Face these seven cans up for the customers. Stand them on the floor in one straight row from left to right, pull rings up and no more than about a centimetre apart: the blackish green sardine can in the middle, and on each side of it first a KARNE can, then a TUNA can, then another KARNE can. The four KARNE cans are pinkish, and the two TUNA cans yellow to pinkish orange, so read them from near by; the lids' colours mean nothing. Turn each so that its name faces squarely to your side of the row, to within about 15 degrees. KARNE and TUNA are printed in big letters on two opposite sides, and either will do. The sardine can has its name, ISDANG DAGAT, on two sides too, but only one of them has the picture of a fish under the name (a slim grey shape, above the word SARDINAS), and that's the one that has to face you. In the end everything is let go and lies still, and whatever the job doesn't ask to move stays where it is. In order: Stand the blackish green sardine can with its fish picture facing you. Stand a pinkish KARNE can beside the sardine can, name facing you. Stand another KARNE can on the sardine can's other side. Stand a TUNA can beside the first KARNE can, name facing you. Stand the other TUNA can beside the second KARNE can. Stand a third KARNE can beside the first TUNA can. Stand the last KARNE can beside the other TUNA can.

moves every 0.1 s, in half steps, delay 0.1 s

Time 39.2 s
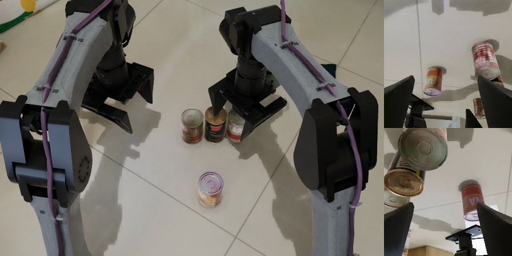C557 R523673363501600496565496424083 L472664362500600498541502591084

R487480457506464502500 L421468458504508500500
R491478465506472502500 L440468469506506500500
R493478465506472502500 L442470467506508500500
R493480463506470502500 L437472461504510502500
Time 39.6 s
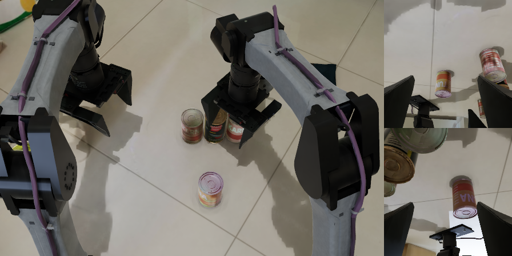C557 R520673358501600496576496435083 L461662359500600499541501591084

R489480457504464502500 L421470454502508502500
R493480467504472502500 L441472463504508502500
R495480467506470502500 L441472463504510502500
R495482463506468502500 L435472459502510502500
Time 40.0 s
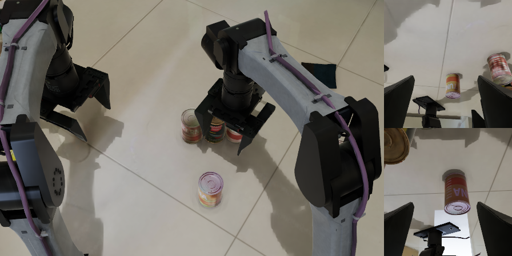C557 R518673352501600495584496446083 L451659355500600499542501591084

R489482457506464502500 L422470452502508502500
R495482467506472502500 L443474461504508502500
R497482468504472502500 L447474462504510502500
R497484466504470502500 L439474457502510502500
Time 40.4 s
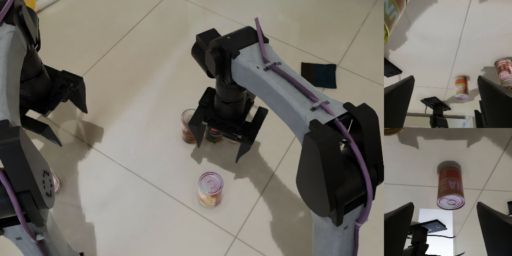C557 R515673347502600496591497459083 L440657350501600499542501591084

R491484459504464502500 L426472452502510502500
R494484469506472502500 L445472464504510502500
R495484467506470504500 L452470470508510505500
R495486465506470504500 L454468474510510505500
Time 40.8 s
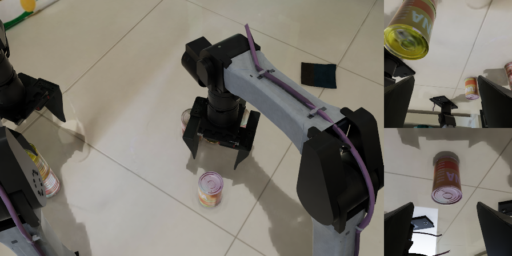C557 R513673342502600496596497473083 L430656344502600496543503590084

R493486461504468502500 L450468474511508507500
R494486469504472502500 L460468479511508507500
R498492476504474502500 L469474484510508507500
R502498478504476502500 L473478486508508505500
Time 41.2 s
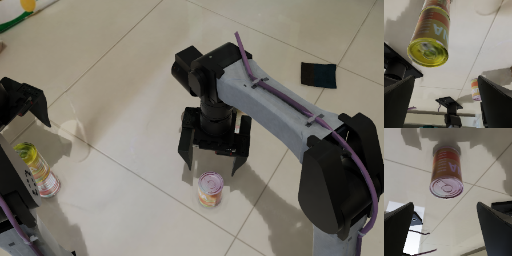C557 R511673337502600496599497486083 L424656341502600496545502589084

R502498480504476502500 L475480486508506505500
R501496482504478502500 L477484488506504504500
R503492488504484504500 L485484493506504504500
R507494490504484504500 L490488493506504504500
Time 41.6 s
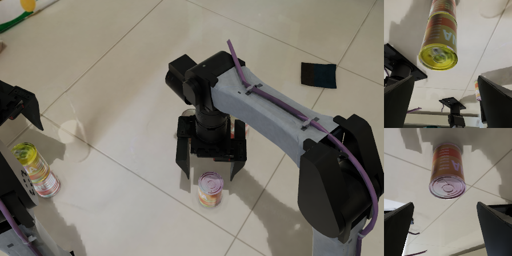C557 R510675334503600495600497496083 L421656339502600497546502589084

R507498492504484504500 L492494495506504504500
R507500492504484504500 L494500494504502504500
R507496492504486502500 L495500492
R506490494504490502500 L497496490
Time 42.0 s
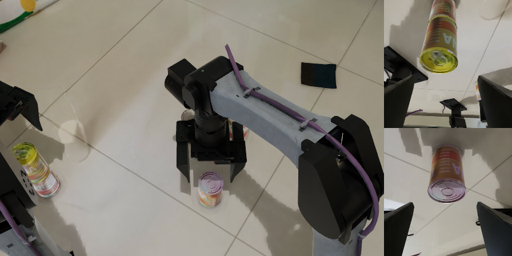C557 R510678333503600496600497502083 L420657340502600497547502588084

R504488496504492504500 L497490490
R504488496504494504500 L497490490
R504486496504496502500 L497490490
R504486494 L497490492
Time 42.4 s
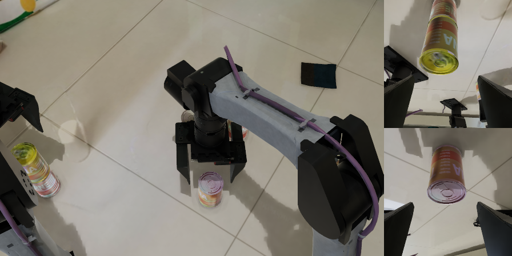C557 R510678333503600496600497505083 L420657339502600497547502588084

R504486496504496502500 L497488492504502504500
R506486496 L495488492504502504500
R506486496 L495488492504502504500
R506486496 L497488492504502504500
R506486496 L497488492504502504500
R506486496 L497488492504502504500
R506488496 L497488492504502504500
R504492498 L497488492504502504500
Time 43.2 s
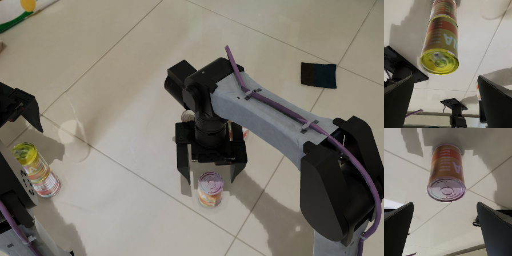C557 R510677333502600497600498506083 L420657339502600497547502588084

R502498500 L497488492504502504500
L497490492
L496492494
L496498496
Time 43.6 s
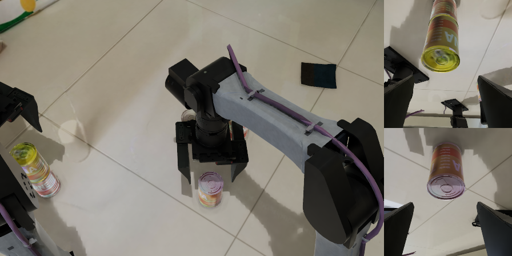C557 R510676333501600497600499506083 L420656339501600499548501588084

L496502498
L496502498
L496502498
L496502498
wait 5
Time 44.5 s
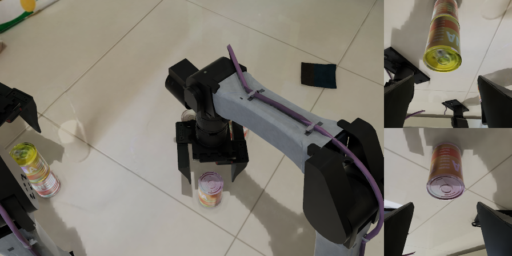C557 R511676333502600498600498506083 L420656338501600498548501588084

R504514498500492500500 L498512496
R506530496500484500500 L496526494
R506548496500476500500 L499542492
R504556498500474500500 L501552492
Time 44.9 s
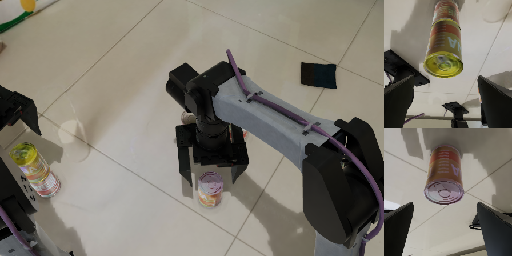C557 R511680333502600498599498510083 L419659338500600499547501588084

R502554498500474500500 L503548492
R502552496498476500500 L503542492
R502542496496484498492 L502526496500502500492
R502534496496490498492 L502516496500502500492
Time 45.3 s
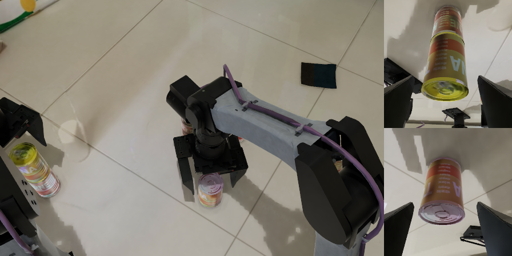C557 R512687333501600499598500522082 L419668337501600498548501588083

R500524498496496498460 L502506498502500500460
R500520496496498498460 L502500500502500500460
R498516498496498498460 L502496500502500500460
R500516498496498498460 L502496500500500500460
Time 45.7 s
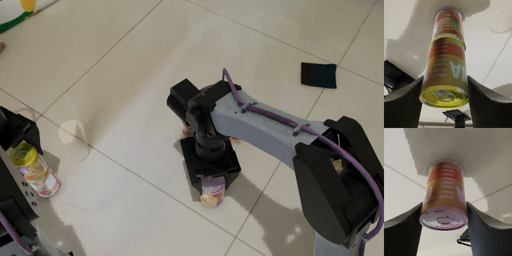C557 R512688333500600500597500524053 L419670337501600498548501588053

R500516498496498498460 L502496500500500500460
R500516498496498498460 L502496500502500500460
R500494498496504498490 L502468500
R500470498496510498490 L502442500
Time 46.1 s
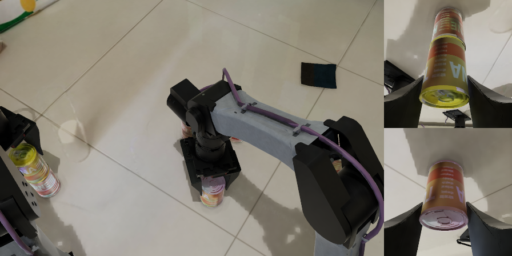C557 R512688333500600500597500525053 L419670337501600498548501588053

R498452502498522498490 L523432520504496500490
R489436513502536502490 L541438545508494505490
R484440521508536507490 L547460544506492502490
R496448522508538507490 L560484549504490500490
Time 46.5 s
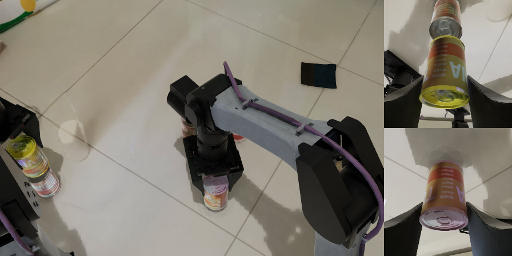C557 R513684330504600495598497518053 L423662338500600497548502588053

R506450521508538507490 L566502549504486500490
R516444523508542507490 L576512554502484498490
R508446525509534509490 L557512541500486498490
R514454527511534509490 L557518539498484496490
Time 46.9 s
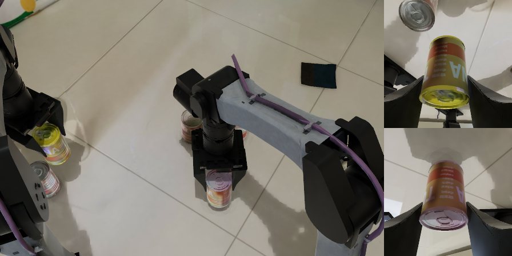C557 R516680331505600493600495500053 L434661345499600500546501589053

R522462528511536509490 L565526541498484496490
R532466527510540507490 L579532546496486496490
R527470518508530507490 L564528533494488496490
R529480514504530504490 L562528533494486496490
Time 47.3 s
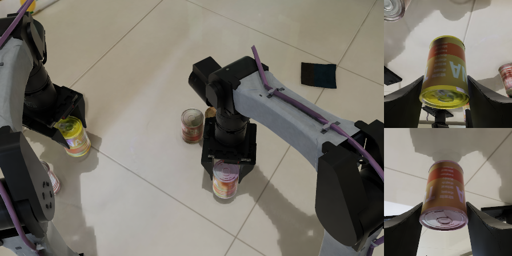C557 R519677335502600496599497487053 L442664350499600501543500590053

R533486513502532502490 L567528537496484496490
R541488517502538502490 L581532544496486498490
R531486512504530504490 L564526533494488498490
R529486514506532504490 L561524535496486498490
